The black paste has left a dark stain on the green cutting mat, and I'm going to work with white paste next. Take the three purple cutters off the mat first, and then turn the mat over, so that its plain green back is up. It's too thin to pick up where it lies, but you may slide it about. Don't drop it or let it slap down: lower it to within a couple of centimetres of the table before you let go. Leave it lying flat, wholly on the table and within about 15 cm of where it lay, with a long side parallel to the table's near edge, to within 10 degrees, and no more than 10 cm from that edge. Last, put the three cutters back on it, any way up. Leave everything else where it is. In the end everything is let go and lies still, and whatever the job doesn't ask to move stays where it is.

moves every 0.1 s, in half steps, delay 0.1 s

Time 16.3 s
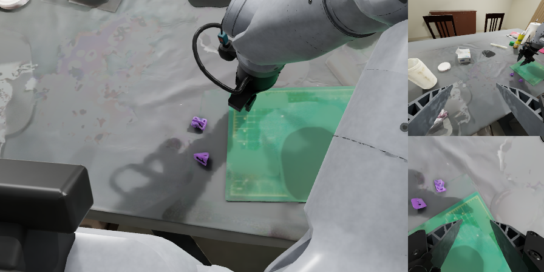C568 R494706346489599509562500579051e534581304 L365644325540560569587499450083e355601205

R738496497505568503500e592484429
R687498478503556504500e571492438
R615498482502534502500e544498459
R544498495502514502500e517500481
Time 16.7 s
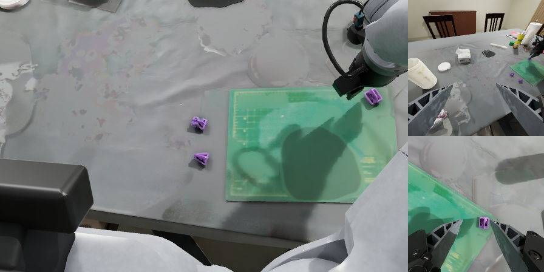C568 R536706345493599515589500546051e550578292 L365644325540560569587499450083e355601205

R507498503
R501498504
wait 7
R500512500
R500524502
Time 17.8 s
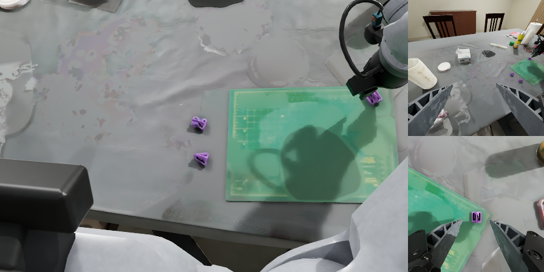C568 R540706345492598516590500543052e552578290 L365644325540560569587499450083e355601205

R498532498
R496532499
R498532498
R498530500
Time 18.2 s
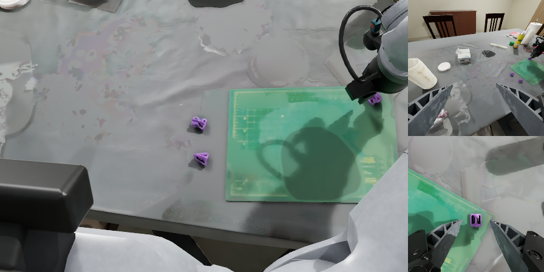C568 R540711345492598516591500542052e551582292 L365644325540560569587499450083e355601205

R498518498500500498460
R498508498500498500460
R496502499500498500463
R498502500498500500480
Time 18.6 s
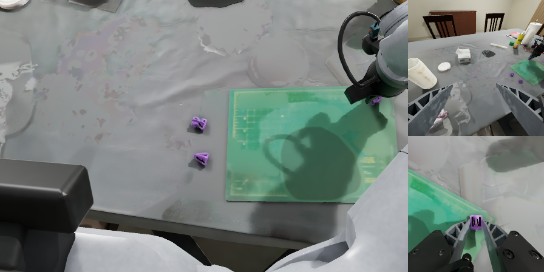C568 R540714345492598516590500543021e551584293 L365644325540560569587499450083e355601205

R498502498498500500480
R498502498500500500480
R492484499
R488466502
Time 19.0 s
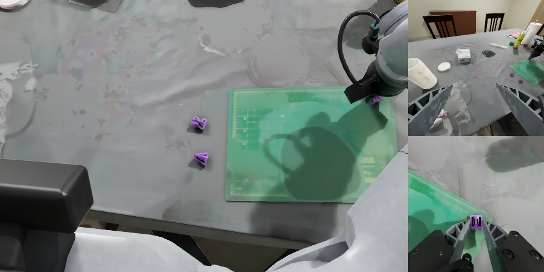C568 R540714345493598516591500542021e551584294 L365644325540560569587499450083e355601205

R476458512
R462460518
R452462520
R452462520
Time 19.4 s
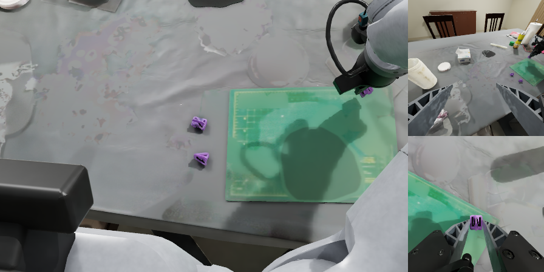C568 R534707347492598516591500542021e550579293 L365644325540560569587499450083e355601205

R472478513
R489492506
hold
hold
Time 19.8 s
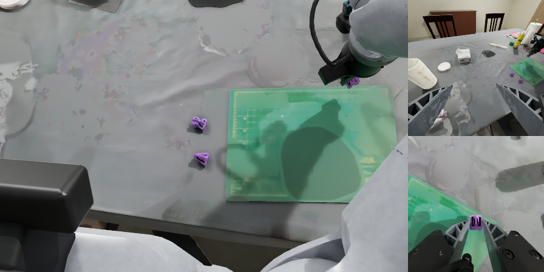C568 R529703349492598516591500542021e547577294 L365644325540560569587499450083e355601205

R491500509500494498490e491502509
R470500539501478496490e470508529
R432502571503460495490e443520552
R390508588503446495490e419534565
R350516587502436498490e400550571
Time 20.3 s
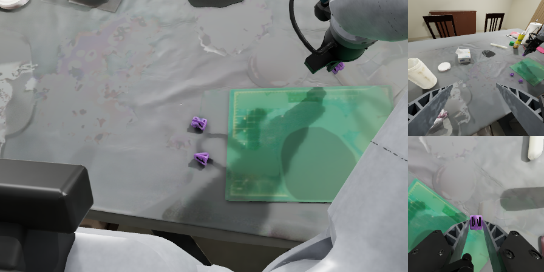C568 R520703359491598516580497560021e540580300 L365644325540560569587499450083e355601205

R319522569498434500490e389560564
R306526543496438501490e387566552
R315526519496446501490e394564537
R348522500496460503490e414552522
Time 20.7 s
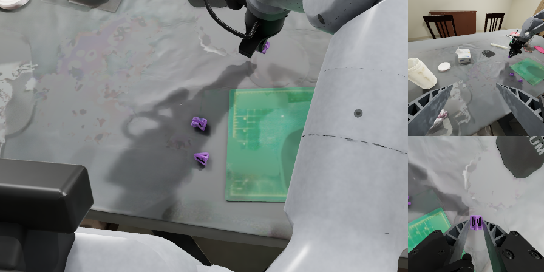C568 R486706371486599510546498589021e520590311 L365644325540560569587499450083e355601205

R402514493496478503490e445534511
R461506496498490500490e476516504
R492502501
hold
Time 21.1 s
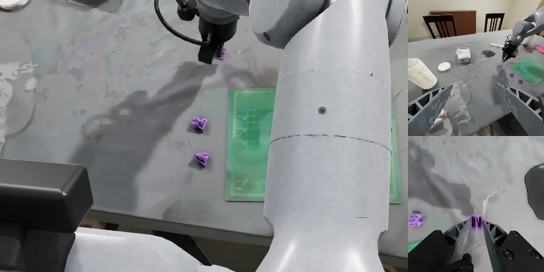C568 R469708371484599506532500595021e510597314 L365644325540560569587499450083e355601205

hold
hold
R500512500
R500524500
R500532498
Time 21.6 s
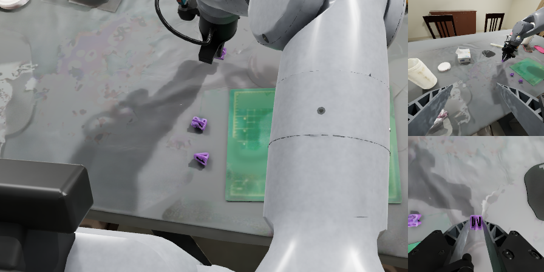C568 R469710371484599506532500595021e509598314 L365644325540560569587499450083e355601205

R500532498
R500520498
R500508498500500500516
R500502502500500500516
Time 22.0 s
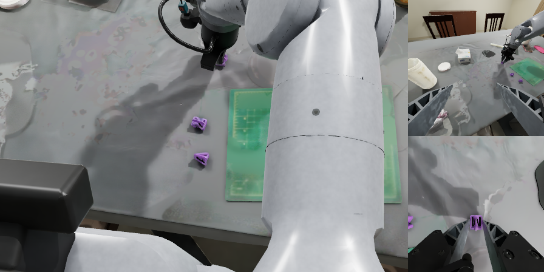C568 R469714371484599505532500595022e508602314 L365644325540560569587499450083e355601205

R500502502500500500512
hold
hold
hold
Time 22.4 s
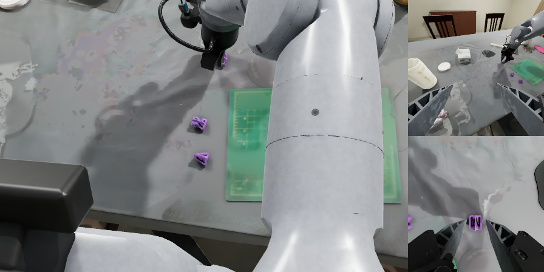C568 R469715371484599505532500595036e508602314 L365644325540560569587499450083e355601205

hold
R500470500500500500517
R500440500500500500517
R501422506502502502460
R503422506502502502460
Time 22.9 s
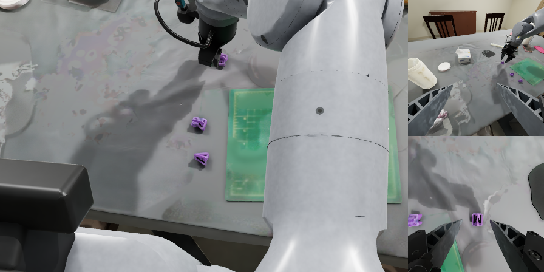C568 R469708370484599505532500595044e509597314 L365644325540560569587499450083e355601205

R503452504500502500464
R501482504500502500483
hold
hold
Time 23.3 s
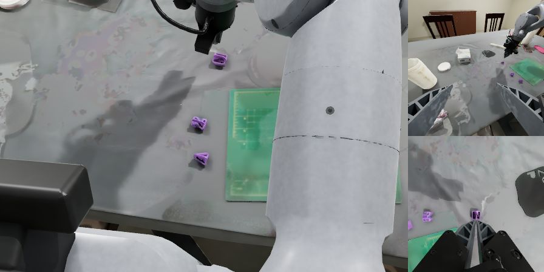C568 R469700371484599506532500595000e512590313 L365644325540560569587499450083e355601205

hold
R526508498501498496500e512498498
R585528489508490485500e540494494
R651548472514480475500e572488484
R676554450516476473500e593486473
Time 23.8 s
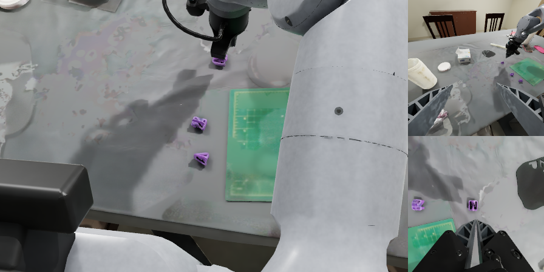C568 R480704370491599510526493596000e516590312 L365644325540560569587499450083e355601205

R657548433513474480500e596486467
R610536426509476491500e582490467
R562520446504486497500e555494475
R524506474e524496488
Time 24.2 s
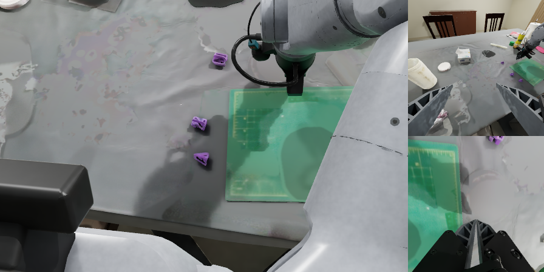C568 R507713358501598519506481598000e532588307 L365644325540560569587499450083e355601205

R506498497
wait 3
R500502500
R502504500
R502508498
R502506498
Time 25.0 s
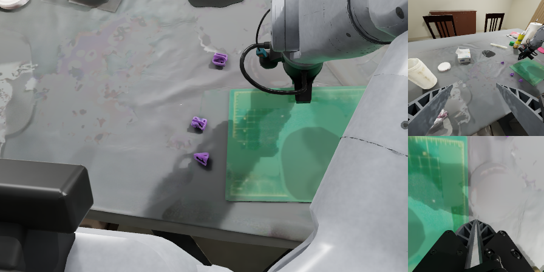C568 R509714356501598519505481598000e534588306 L365644325540560569587499450083e355601205

R500506500
R500506500
R500506500
R500506500
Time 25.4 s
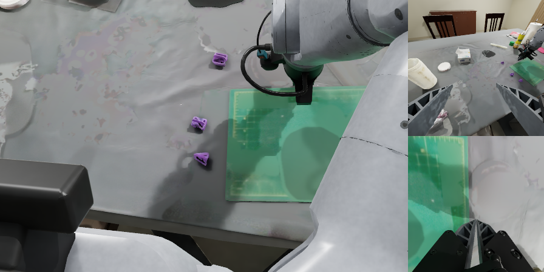C568 R509715356501598519505481598000e534588306 L365644325540560569587499450083e355601205

R500506502
R498506500
R498506500
R498506500
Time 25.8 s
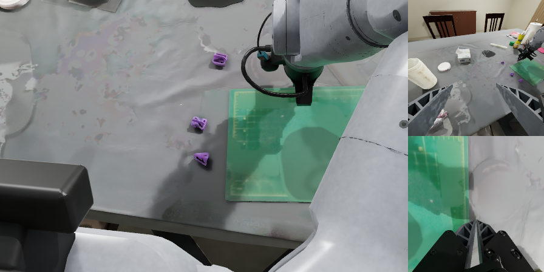C568 R509716356501598519505481598000e534589306 L365644325540560569587499450083e355601205

R500504502
R500500500
R500500500
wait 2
R500502500
R500504498
R498504488
R499504478
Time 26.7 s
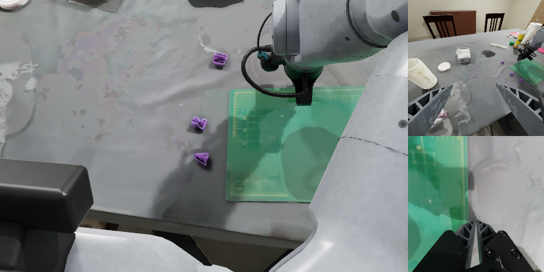C568 R509716356501598519505481598000e534589306 L365644325540560569587499450083e355601205

R499504470
R501504467
R501504467498498498500
R501504467
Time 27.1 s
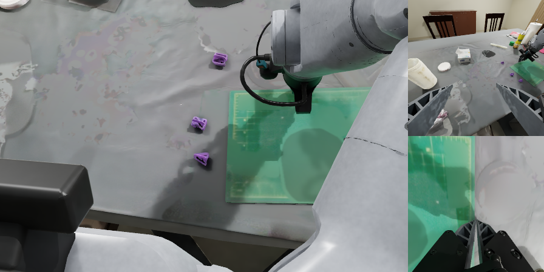C568 R509716352501598520504480598000e536588305 L365644325540560569587499450083e355601205

R501504467
R503504467
R503504467
R501504467
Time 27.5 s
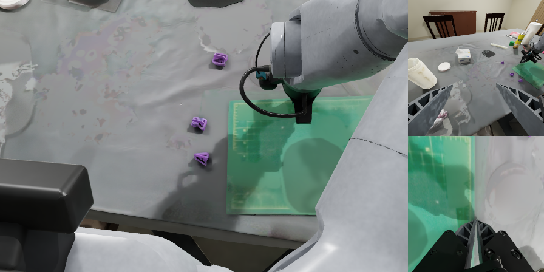C568 R508716347501598520503480598000e537587304 L365644325540560569587499450083e355601205

R501504467498498500500
R501504465
R501504465
R501504465
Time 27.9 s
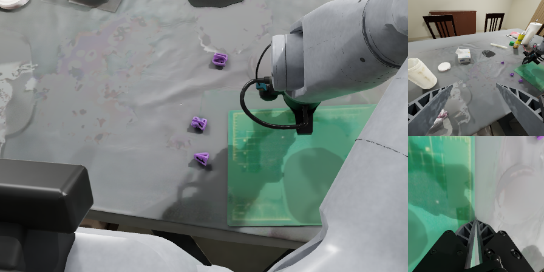C568 R508716342500598521502479598000e539587303 L365644325540560569587499450083e355601205

R503504467
R503504467
R503504465
R501504465498498498500
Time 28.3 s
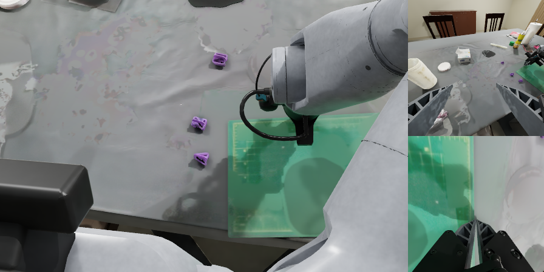C568 R508716338500598521502479598000e541586302 L365644325540560569587499450083e355601205

R501504465
R503504465
R503504465
R503504465
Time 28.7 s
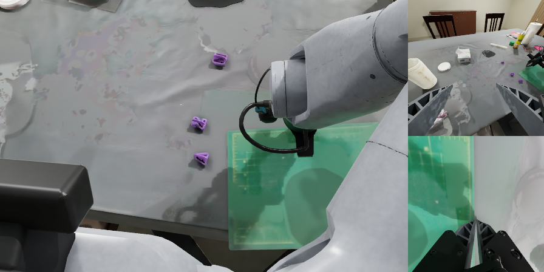C568 R507716333500598521501479598000e542586301 L365644325540560569587499450083e355601205

R501504465496500501500
R501504465
R502504471
R502504477
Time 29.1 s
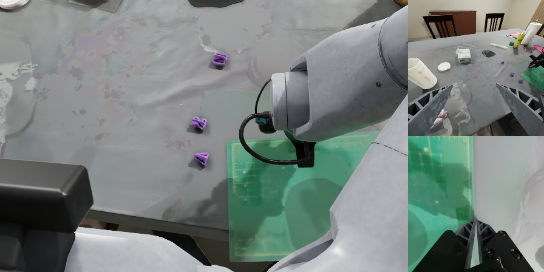C568 R507716328500598520501480598000e544585300 L365644325540560569587499450083e355601205

R503488483
R504472487
R503460493512500500500
R501460494526500500500
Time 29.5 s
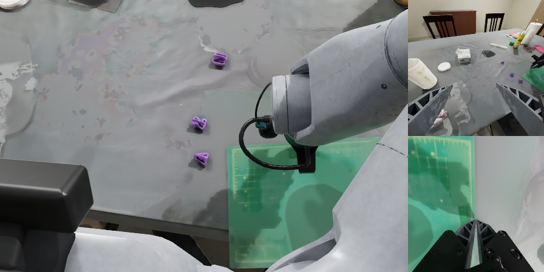C568 R507713326500598521500479598000e545583298 L365644325540560569587499450083e355601205

R501464482528500500500
R499464482526500500500
R499462482527500502500
R499462482529502502500
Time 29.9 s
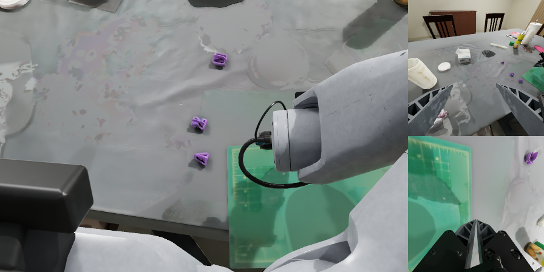C568 R507705324500591541499459591000e552582292 L365644325540560569587499450083e355601205

R501464480526502500500
R499468478527500502500
R500482486514502502500
R502500486e502502498
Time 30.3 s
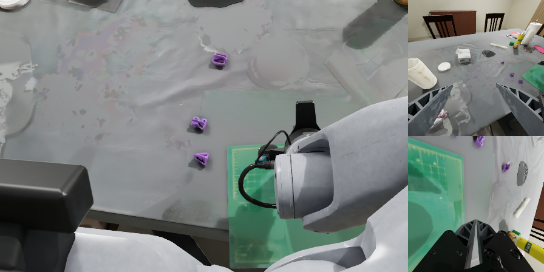C568 R507697322500581559500441581000e558585286 L365644325540560569587499450083e355601205

Re495496505
hold
hold
hold
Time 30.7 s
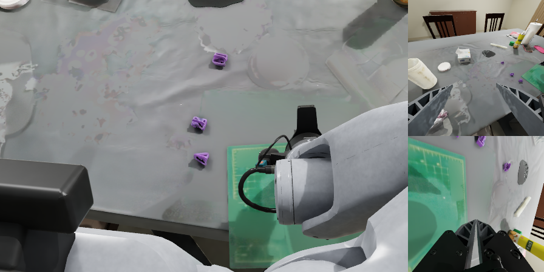C568 R508697321500581559501441581000e558585286 L365644325540560569587499450083e355601205

R503506491e500504502
R507524467e503524504
R509548428496500499500e509550503
R511564389492500499500e512572498
R511564363490500500500e515584490
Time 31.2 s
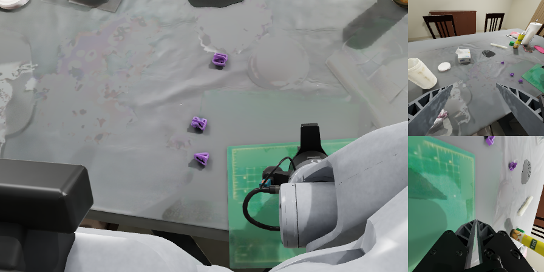C568 R509703313500580560500440580000e559592286 L365644325540560569587499450083e355601205

R510556345488500500500e513588482
R506540343488500500500e512584476
R503524356488498500500e510572472
R500512385490498502500e508554472
